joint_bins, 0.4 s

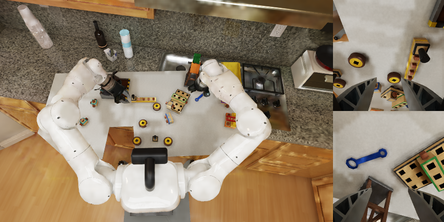R joints 47 -48 -53 -83 -60 -59 -3, 554 -257 147, 33 8 -94, -37 93 -6, 56. L joints -46 -64 72 -70 92 3 72, 481 141 146, -2 -50 -87, 100 1 -3, 36. Camera -117 -39 1085, 48 -3 -88, -3 -100 2

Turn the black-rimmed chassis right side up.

126 113 118 134 48 147 29 167 128 128 128 128 128 128 128 109
